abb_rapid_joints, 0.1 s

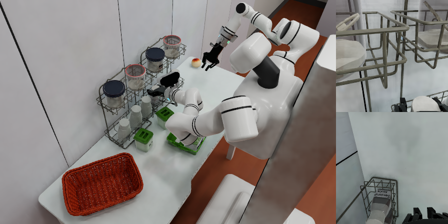R joints 23 79 -78 -61 81 91 74, 378 -322 179, 25 50 -83, -96 1 -28, 17. L joints -50 -126 139 62 26 -49 -85, 511 -61 150, 85 -27 -45, -31 -95 -1, 51. Camera -144 757 1102, 39 -56 -73, -82 -58 1
T_ROB_R: MoveAbsJ [22.6,79.2,-77.6,-61.4,80.8,90.6,74.1], vmax, fine, tool0;
T_ROB_R: g_MoveTo 16.9;
T_ROB_L: MoveAbsJ [-49.9,-125.6,139.5,62.5,26.3,-49.0,-84.8], vmax, fine, tool0;
T_ROB_L: g_MoveTo 50.6;

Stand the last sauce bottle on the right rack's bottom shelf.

T_ROB_R: g_MoveTo 16.2;
T_ROB_L: MoveAbsJ [-50.0,-125.6,139.5,62.4,26.3,-49.0,-84.8], vmax, fine, tool0;
